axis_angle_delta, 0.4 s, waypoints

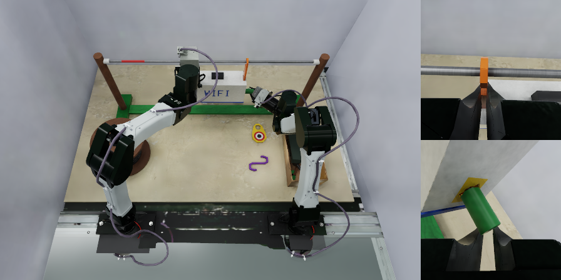R 541 -163 97, 65 76 2, 59 -51 62, 12. L 504 80 250, 99 1 -15, 1 -100 0, 6. Camera -171 11 957, 48 -1 -88, 0 -100 1

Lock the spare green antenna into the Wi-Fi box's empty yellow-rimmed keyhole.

right position: -1.2 0.3 -1.2; rotation: 0.01 1.00 0.04 16.0; gripper: 0.0
left position: 0.0 0.0 0.0; gripper: 0.0
